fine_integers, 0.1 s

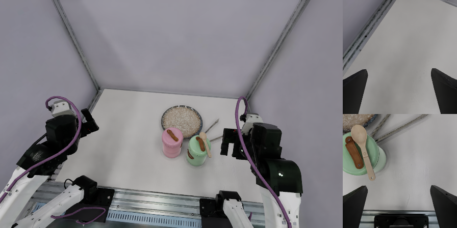R 180 -303 294, 75 1 -67, 1 -100 0, 88. L 226 337 297, 85 41 -32, 45 -89 7, 89. Camera -113 -68 834, 62 4 -78, 9 -100 2
18046,-30307,29442,-28661,-130,-12817,8848,22551,33712,29710,-23138,-6203,-16861,8940

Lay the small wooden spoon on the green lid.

18326,-30415,29642,-28653,25,-12940,8940,22550,33731,29737,-23125,-6214,-16869,8940
